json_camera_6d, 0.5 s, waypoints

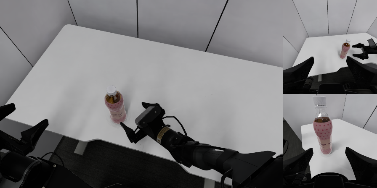R -24 74 629, -67 -37 65, 70 -62 37, 99. L -289 56 450, 37 -49 79, 91 36 -20, 99. Camera 696, 0 -50 -86
{"right": {"position": [-0.024, 0.074, 0.629], "rotation": [-0.266, -0.696, -0.667, 0.696, -0.617, 0.368], "gripper": 0.099}, "left": {"position": [-0.289, 0.056, 0.450], "rotation": [0.186, -0.792, -0.581, 0.910, 0.362, -0.202], "gripper": 0.099}}

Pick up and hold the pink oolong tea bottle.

{"right": {"position": [-0.040, 0.076, 0.633], "rotation": [-0.248, -0.672, -0.698, 0.666, -0.641, 0.381], "gripper": 0.099}, "left": {"position": [-0.289, 0.056, 0.450], "rotation": [0.186, -0.792, -0.581, 0.910, 0.362, -0.202], "gripper": 0.099}}
